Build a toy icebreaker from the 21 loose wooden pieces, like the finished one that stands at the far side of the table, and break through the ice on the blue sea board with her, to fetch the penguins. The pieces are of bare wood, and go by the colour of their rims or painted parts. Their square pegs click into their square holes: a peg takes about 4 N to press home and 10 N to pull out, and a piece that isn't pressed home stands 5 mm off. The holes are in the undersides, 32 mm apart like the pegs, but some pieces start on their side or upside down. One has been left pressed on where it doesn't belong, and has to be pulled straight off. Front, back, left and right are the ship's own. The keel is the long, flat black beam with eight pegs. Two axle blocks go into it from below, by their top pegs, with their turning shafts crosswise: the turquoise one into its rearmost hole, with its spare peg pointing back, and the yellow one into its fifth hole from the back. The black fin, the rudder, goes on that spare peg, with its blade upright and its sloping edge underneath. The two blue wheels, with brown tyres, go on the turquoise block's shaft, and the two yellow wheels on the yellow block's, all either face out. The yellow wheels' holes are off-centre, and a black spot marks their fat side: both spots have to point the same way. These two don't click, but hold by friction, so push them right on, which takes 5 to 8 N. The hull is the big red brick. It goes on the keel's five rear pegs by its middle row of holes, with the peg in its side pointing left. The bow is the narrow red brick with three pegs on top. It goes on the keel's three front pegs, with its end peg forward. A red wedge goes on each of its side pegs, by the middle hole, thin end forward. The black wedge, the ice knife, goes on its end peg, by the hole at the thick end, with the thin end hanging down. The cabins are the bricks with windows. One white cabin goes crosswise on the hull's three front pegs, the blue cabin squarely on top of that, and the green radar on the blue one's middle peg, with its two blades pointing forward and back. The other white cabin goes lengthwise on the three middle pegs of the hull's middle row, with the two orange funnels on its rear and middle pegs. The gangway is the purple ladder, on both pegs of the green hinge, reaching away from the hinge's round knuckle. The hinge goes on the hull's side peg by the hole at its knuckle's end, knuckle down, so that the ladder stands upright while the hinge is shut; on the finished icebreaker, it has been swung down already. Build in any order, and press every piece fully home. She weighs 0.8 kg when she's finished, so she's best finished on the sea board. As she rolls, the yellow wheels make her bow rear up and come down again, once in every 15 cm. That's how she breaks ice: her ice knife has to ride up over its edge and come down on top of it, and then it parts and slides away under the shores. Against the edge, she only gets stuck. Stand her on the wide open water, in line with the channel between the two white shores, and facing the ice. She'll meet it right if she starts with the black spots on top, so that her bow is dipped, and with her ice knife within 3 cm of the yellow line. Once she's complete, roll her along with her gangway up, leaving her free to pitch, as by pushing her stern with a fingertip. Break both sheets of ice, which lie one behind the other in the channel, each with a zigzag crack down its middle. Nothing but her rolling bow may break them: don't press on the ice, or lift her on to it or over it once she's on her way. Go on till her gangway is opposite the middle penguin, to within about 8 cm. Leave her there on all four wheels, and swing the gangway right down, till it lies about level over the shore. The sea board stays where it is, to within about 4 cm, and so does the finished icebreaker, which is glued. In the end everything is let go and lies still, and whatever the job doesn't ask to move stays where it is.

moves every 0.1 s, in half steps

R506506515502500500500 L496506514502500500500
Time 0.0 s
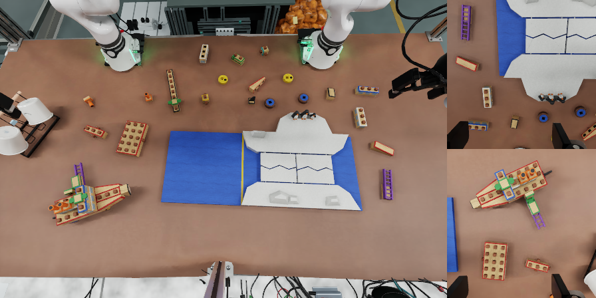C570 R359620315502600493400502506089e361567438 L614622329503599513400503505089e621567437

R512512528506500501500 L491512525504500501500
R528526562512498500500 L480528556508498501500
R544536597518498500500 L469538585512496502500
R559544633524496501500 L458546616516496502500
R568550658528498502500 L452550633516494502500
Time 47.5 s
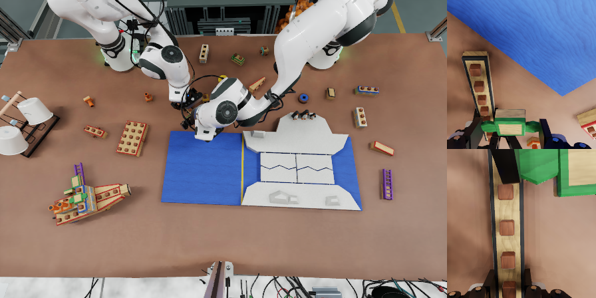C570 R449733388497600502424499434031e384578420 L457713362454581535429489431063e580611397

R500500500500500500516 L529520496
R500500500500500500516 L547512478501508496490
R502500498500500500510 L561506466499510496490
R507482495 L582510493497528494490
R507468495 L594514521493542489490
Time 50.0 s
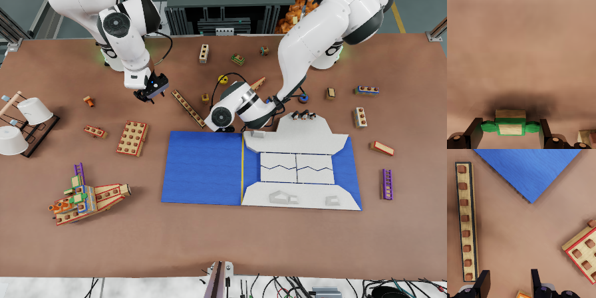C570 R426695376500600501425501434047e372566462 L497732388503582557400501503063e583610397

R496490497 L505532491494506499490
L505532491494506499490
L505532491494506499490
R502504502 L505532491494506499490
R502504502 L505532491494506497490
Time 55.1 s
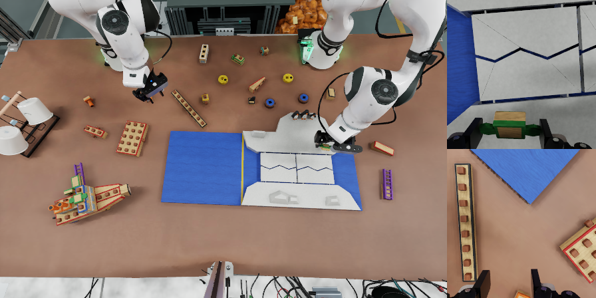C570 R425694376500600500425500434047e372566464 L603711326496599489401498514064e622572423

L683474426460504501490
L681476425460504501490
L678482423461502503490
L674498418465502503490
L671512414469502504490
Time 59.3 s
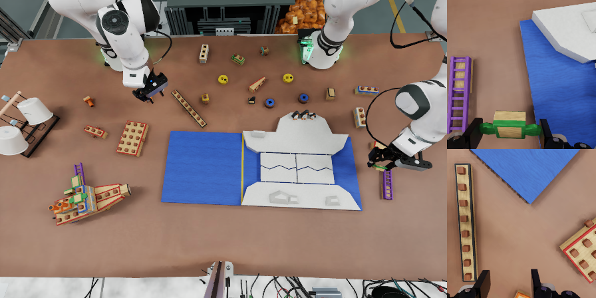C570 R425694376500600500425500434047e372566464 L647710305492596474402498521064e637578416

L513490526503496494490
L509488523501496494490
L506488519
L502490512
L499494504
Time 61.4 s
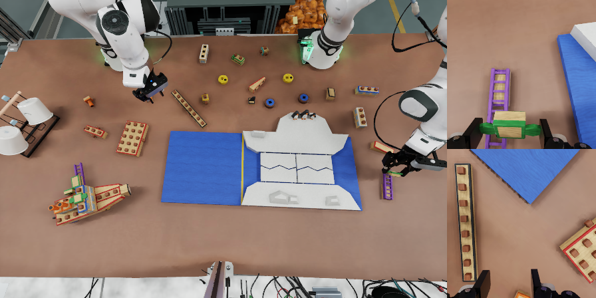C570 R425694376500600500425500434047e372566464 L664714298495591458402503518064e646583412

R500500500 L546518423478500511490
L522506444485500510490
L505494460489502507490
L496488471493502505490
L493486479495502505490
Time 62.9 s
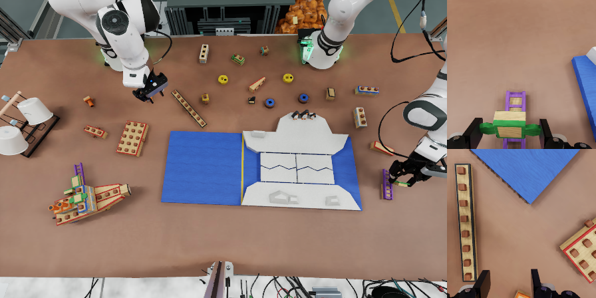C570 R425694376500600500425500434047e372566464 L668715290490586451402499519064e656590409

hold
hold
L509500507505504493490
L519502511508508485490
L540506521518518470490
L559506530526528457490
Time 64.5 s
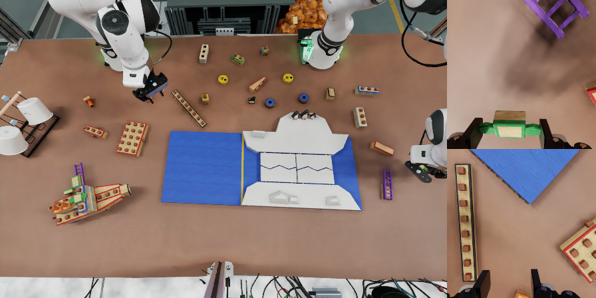C570 R425694376500600500424500434047e372566464 L701722311539591510451512586064e641595397

L581524513544534470490
L568528505534526474490
L549534496521518479490
L537536493510510483490
L529528492506506485490
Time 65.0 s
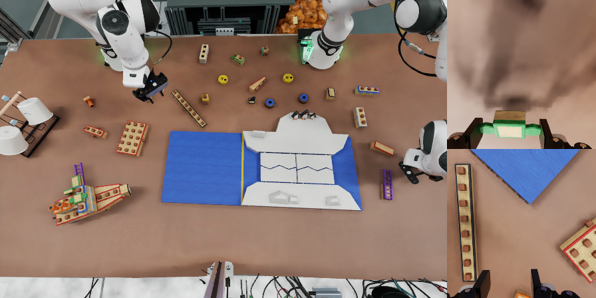C570 R425694376500600500424500434047e372566464 L708731314548586520462499593064e641603391

L528520490502504486490
L526510489500504486490
L526506487500504488490
L524500489498504488490
L524500489498504488490
L523500491498504488490
L521500491498504488490
L521500491498502488490
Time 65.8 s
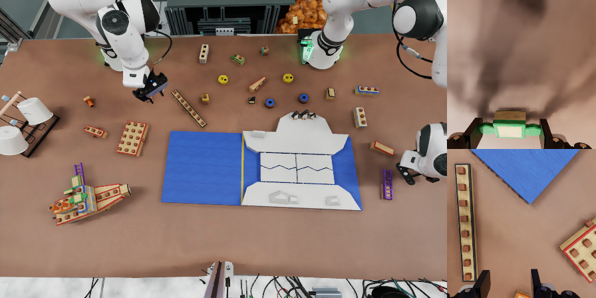C570 R425694376500600500425500434047e372566464 L709733314549585521463498593064e641606390

L521500491498502488490
L517500490497502490490
L511500489497502494490
L507500493
L504500497
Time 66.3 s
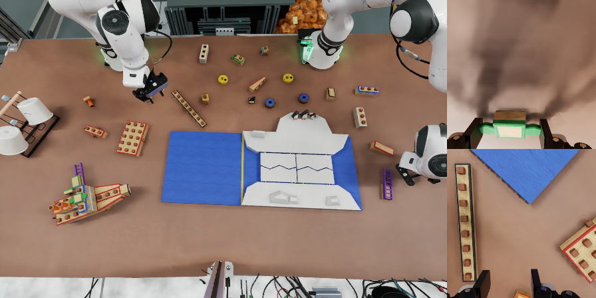C570 R425694376500600500425500434047e372566464 L711733312553582520464500593064e640607389

hold
hold
hold
hold
L498500502500498500520
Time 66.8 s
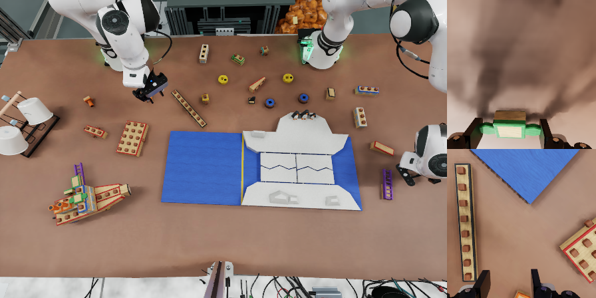C570 R425694376500600500425500434047e372566464 L711734312553582520464501593064e640607389

L498500502500498500520
L498500502500500500520
L500498502500500502509
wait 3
L496498499
L496498499
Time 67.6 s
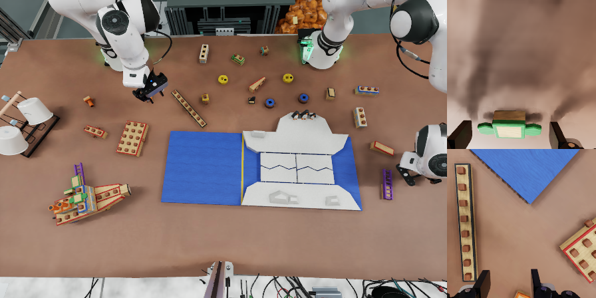C570 R425694376500600500425500434047e372566464 L712734312553582520464501593083e640608389

L496498499
L496498501
L496498501
L496496501
L488482498
L480468495
L465444489
L453424490
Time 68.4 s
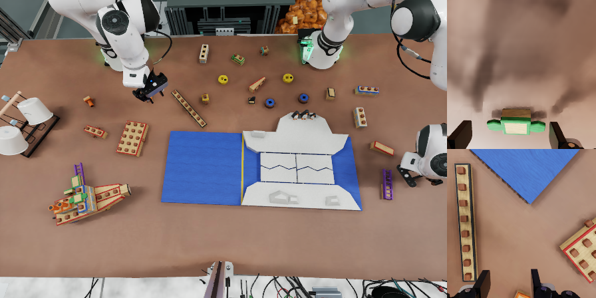C570 R425694376500600500425500434047e372566464 L709730310553583518464503593083e640606390

L444424493496494503500
L438432494489488507500
L430456495472474516500
L426476498456462524500
L418488493443454533474
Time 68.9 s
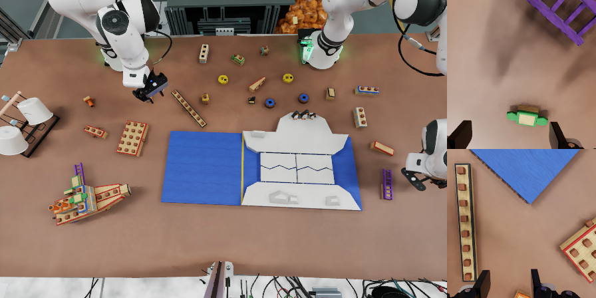C570 R425694376500600500425500434047e372566464 L699720302545589508455515588083e638598394

L414490491436448540474
L413490490437444546475
L413486490439442550493
L411484490442442555500
L411484488444442557500
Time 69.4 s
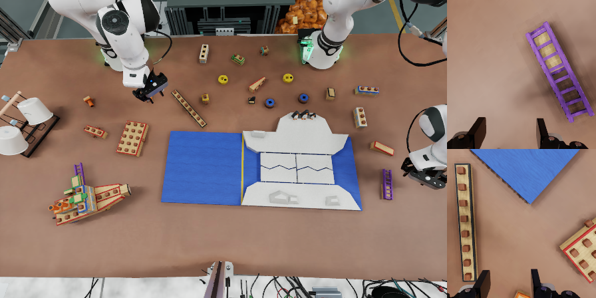C570 R425694376500600500425500434047e372566464 L684718295519596479423528558058e642591401

L415486489450444560500
L419488489456444561500
L428490494464452556500
L440492496471462549500
L455496502481472536500
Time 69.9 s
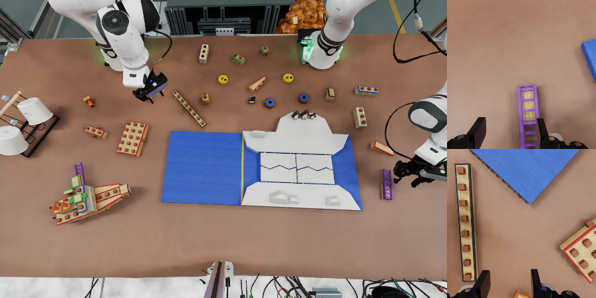C570 R425694376500600500425500434047e372566464 L672715290497590457404510527058e650589407

L467502504486480526500
L479510505494488517500
L483516506497494510500
L489520507499496506500
L489522507
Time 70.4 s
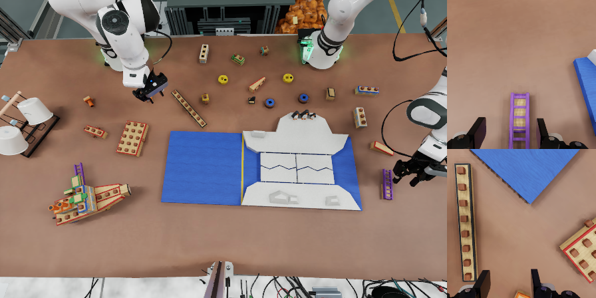C570 R425694376500600500425500434047e372566464 L669712289492587451402502519058e654588410

L489522507
L489522507
L491520505
L496514503
L498506500
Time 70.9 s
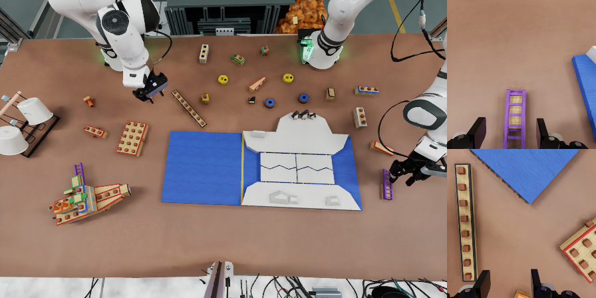C570 R425694376500600500425500434047e372566464 L668715290491587451402500518058e655589410

hold
L500496498
L500496498
L500496498
L500496498
L500496498
L500496498
L500496498
L500496498
L500496498
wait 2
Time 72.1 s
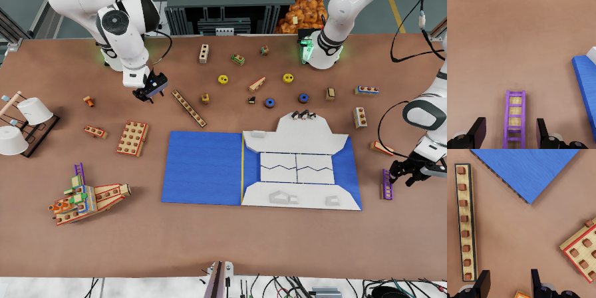C570 R425694376500600500425500434047e372566464 L668715290491587451402500518058e655589409

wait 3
L499514494
L498528486
L495548475
L497562465
L499566462
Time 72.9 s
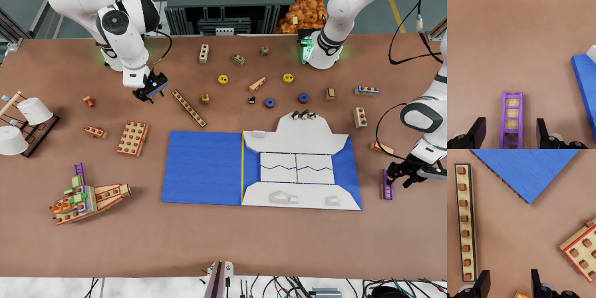C570 R425694376500600500425500434047e372566464 L666718288491587452402500519058e654591407

L501566462
L503558464
L504550468
L506542473
L507534477
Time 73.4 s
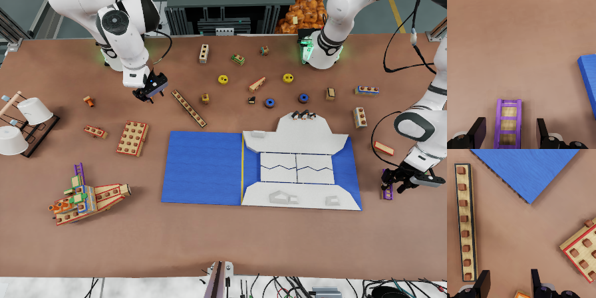C570 R425694376500600500425500434047e372566464 L665725284490587452402499519058e655597402

L507532479
L507532481
L507534481
L505534480
L506530483
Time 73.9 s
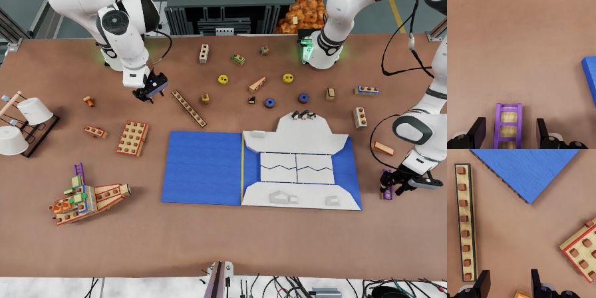C570 R425694376500600500425500434047e372566464 L665728283490587452402499519058e655600400

L506526485
L508522487
L508518489
L507518491
L507518493
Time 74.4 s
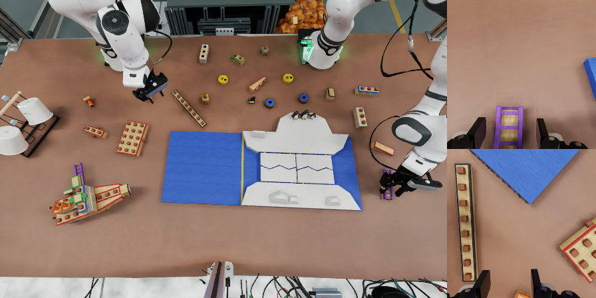C570 R425694376500600500425500434047e372566464 L665729282490587451402499519058e655601399

L505518493
L503514494
L503508496
L500500498
L500496500
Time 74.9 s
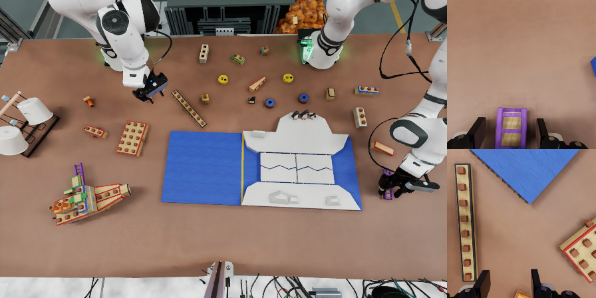C570 R425694376500600500425500434047e372566464 L666732281491587451402500518058e656603398

L500494502
L500494502
L499496504
L499496504
L499496504
L499496504
L499496504
L499496504
L499496504502500500460
L499496504502500500460
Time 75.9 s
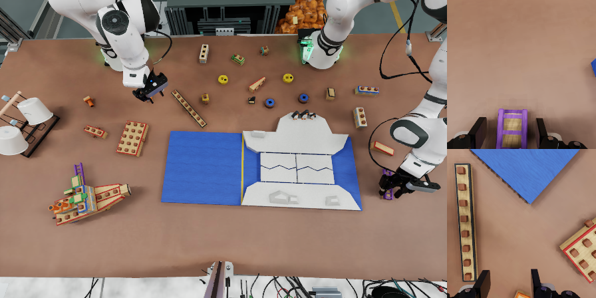C570 R425694376500600500425500434047e372566464 L666731280491587451402500518047e656603398

L499496504502500500460
L497498504502500500461
L497500506502500500468
L497500506502502500468
L497500506502502500468
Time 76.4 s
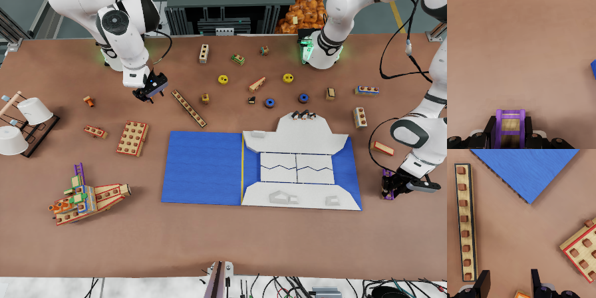C570 R425694376500600500425500434047e372566464 L666731280491587451402500518032e656603398

L499500506
L499500504
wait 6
R500498500 L500482502
L500466502
L482440518503508496490
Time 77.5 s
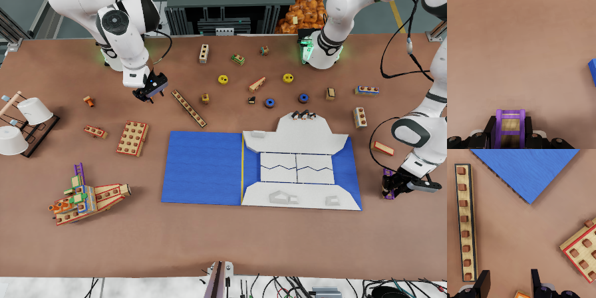C570 R425694376500600500425500434047e372566464 L666729281491587451402500519032e655601399

L461420537505514495490
L422414570509528491490
L390414598512540487490
L367418622514550486490
L359422633516556486490
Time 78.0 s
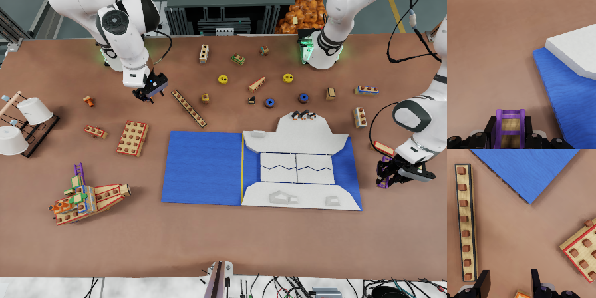C570 R425694376500600500425500434047e372566464 L650715293487590459408504538032e647586409

L361426635514558488490
L365428633514558488490
L364436625511556489490
L359442618509554491490
L348452609507552495490
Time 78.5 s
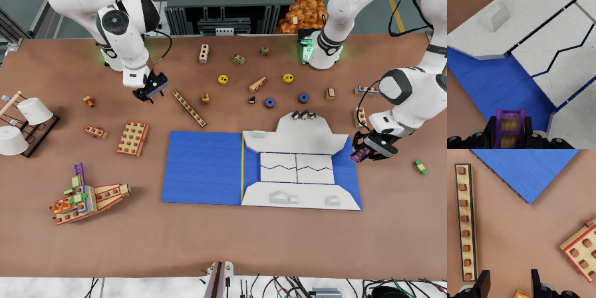C570 R425693376500600500425500434047e372566464 L626705314482595474425504567032e635573424

L343458602507550495490
L338464594504550497490
L335468587504548499490
L330470580502548500490
L327472576502546502490
